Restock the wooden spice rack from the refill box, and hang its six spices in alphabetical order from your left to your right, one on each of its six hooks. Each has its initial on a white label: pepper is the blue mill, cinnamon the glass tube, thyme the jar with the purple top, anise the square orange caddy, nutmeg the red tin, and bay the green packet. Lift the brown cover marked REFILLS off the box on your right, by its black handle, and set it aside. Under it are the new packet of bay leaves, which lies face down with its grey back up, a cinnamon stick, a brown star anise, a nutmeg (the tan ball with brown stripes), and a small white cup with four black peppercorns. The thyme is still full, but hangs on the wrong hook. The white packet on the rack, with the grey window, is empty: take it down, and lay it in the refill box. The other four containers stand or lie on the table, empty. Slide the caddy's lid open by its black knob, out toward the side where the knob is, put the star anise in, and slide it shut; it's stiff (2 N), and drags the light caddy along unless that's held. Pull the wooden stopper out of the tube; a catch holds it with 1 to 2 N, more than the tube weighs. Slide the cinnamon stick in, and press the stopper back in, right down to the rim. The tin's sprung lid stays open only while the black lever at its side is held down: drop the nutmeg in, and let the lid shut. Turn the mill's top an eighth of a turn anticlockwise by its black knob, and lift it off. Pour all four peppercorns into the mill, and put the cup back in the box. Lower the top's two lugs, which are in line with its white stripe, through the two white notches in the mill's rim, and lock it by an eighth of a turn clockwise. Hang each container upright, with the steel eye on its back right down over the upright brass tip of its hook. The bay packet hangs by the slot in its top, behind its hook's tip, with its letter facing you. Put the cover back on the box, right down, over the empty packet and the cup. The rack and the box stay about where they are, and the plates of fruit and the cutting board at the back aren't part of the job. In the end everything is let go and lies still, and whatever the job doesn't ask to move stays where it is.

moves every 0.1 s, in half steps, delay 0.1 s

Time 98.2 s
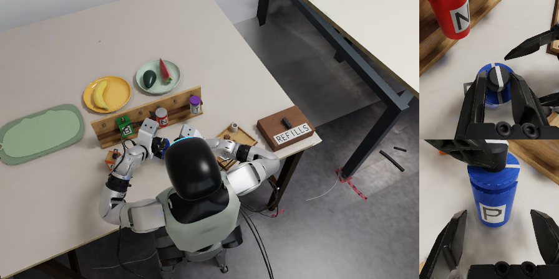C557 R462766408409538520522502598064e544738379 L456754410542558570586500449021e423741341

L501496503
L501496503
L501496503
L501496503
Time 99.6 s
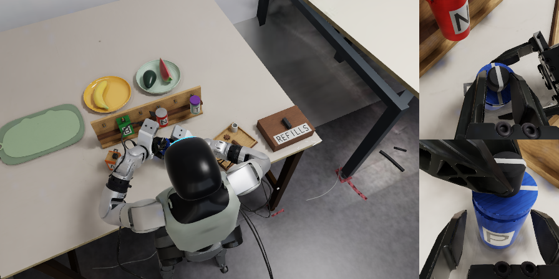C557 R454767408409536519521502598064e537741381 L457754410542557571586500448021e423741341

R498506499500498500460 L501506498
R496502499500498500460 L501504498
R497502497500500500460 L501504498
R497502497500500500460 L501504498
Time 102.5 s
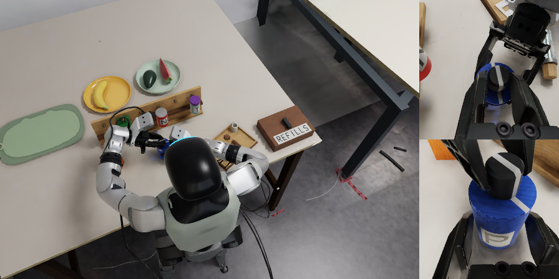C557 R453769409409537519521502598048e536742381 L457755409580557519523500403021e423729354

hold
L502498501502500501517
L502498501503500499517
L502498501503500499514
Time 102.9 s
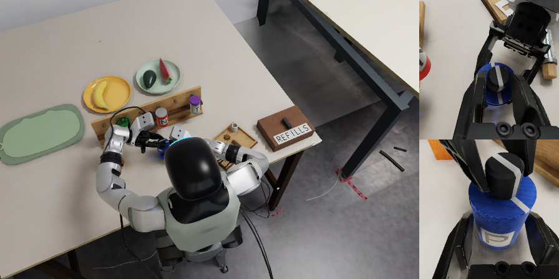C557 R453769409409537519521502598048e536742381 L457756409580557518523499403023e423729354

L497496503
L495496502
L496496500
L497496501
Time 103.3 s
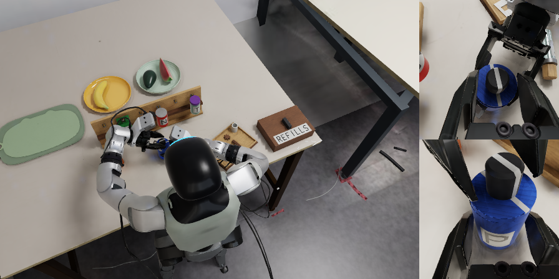C557 R453769409409537519521502598048e536742381 L457756409580557518522500402037e423729354

L486484498
L472472495
L455448473501490496510
L446430457505482493510
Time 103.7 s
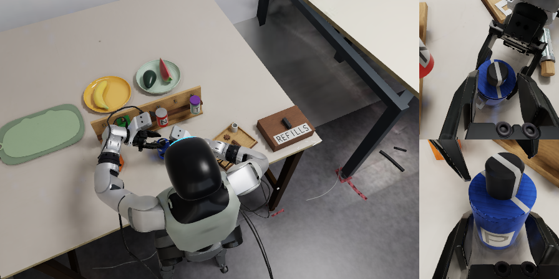C557 R453769409409537519521502598048e536742381 L454753408580557520524500403039e421728351

R503482499 L451424429511468489518
R503462499500502500490 L465426417515458484514
R520452497500518500490 L461440420518450481508
R532442500502532505490 L461446437523450481500e491452358
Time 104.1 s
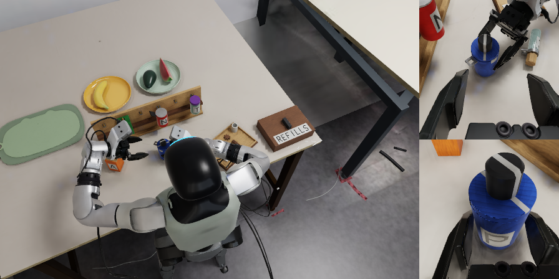C557 R454769408410540518521502598048e536741381 L443745397576553537543501410058e412725334

R542438513504548510490 L446460452526446483500e507444376
R544444524504556510490 L438466462528446483500
R544446546505562509490 L432480477533446483500
R542448556506562507490 L424488486532448489500
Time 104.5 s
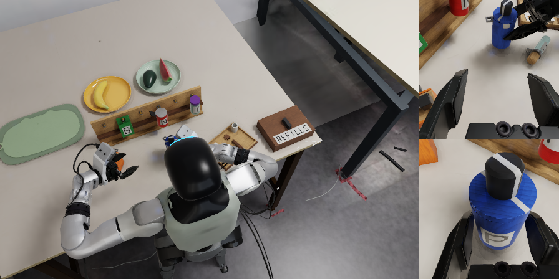C557 R463763410420541544549502587048e542742377 L432744383561541568575499433059e413717308

R538450567503562508490 L421516494529450492500
R537456573503562508490 L417550492520452493500
R529462578502556505490 L421588498511456494500
R523468583503550503490 L426618500505462493500
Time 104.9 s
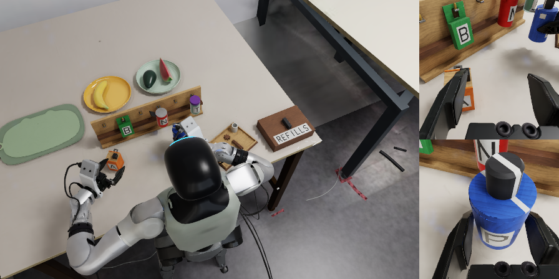C557 R469757421441540570577502564048e539744376 L419747382539522589592501460059e418725301

R516476567503536503490 L444614510500472496500
R513480553503526503490 L462606513497478497500
R509484532502516505490 L486574518494490500500
R503484519502508505490 L501550520493496501500
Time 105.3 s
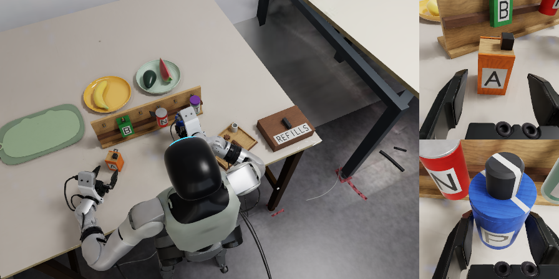C557 R472756430456541580588501548048e533745379 L409763386522515596597499477059e422739306

R501484509504504506490 L505530509490502503500
R499482508504504506490 L504522500493502501500
R499480508504504506490 L502516494494500500500
R500482506504502506490 L502512494
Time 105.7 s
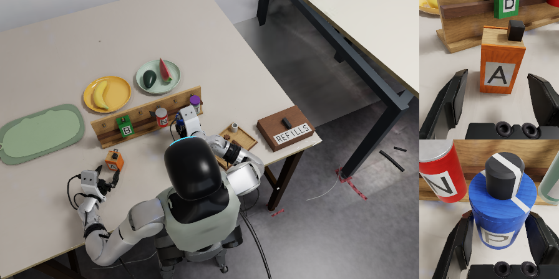C557 R472756431457541581589502546048e533745379 L409766389522517596598499478059e423742310

R500484506504502506490 L507510494
R499488504 L507510494
R501492503 L506510496
R500494500 L501506496
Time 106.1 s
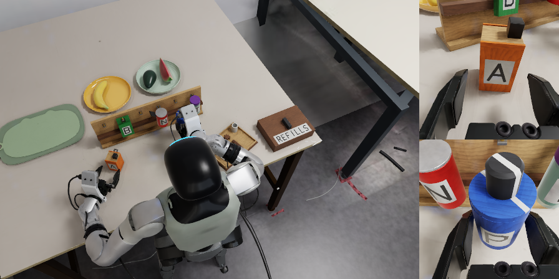C557 R472754432458539582589503545048e533745379 L409767388522518596598499478059e423742310

L501504498
hold
hold
hold
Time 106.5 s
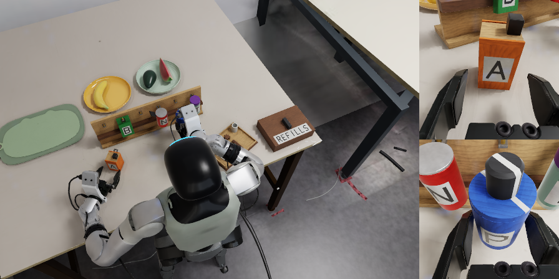C557 R472754432457539582589503545048e533744380 L410768388522519596598498478059e423742310

R497488512501494498490 L504504521
R492476525498488499490 L510508545
R488478534496486499490 L511510554
R488488536494488500490 L509516547
R488500536494494500490 L505512526
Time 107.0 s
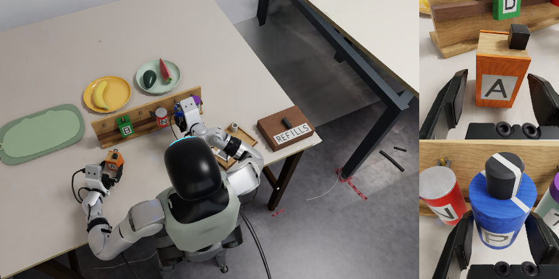C557 R470749437452537580586502551048e532741383 L411768395522518596597498478059e423744314

R488506536 L502508512
R493510523 L501502503500498500460
R496508509 L499500504500498500460
R497506501 L501498503500500500460
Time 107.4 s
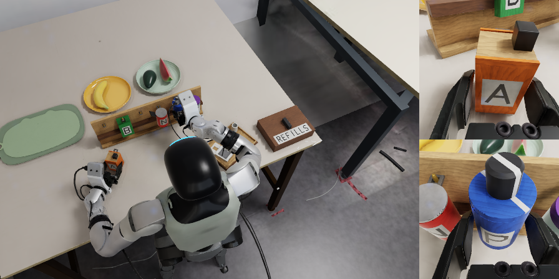C557 R469748442451539578585503552048e530738386 L411770397521519596598499479044e423745317

R497504501 L503498503500500500460
L503498503500500500460
L501498503500500500460
R498510499
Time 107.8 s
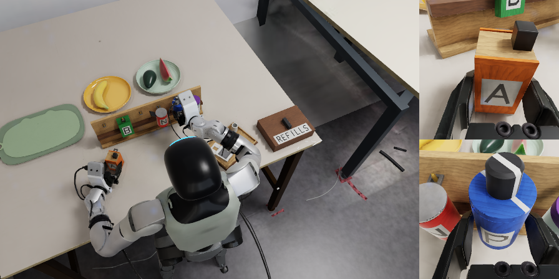C557 R469749442451539578585503552048e530738386 L412770398521519596598498479042e423745317

R501516498
R501522498
R501526498
R503518499 L500478500
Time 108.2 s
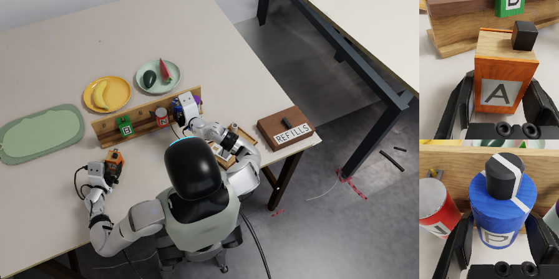C557 R468750442451538578585504552048e530739386 L412769398521519596598498479042e423744316

R503516499 L500458500
R503508499 L520450504
R503504499 L537450509
R503502499 L582468516
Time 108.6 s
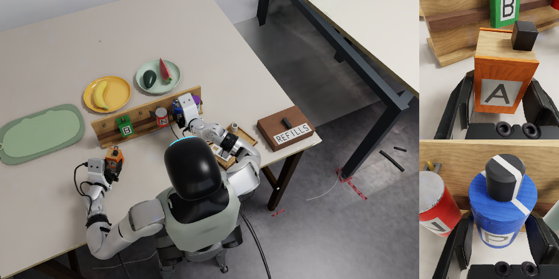C557 R468752442451539578585504552048e530740385 L414764398521521595598499478042e422742314

L614482522503496499490
L638496526
L644502524502498501490
L625504521
